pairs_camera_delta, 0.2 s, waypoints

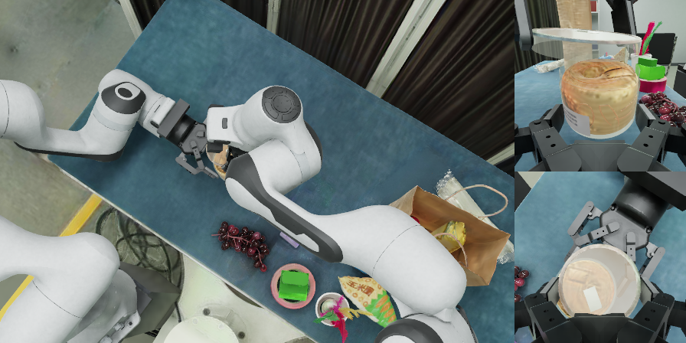R -66 -52 1263, -33 18 93, 1 -98 20, 81. L -74 -26 1335, 83 56 -1, -55 81 -18, 75. Camera 1377, 0 -22 -98

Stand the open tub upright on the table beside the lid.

R: position x=-7 y=+4 z=+1 rotation rx=-1.4 ry=-3.4 rz=-0.5 grip=-15 | L: position x=-2 y=-5 z=+2 rotation rx=+0.0 ry=-0.6 rz=-0.5 grip=-10
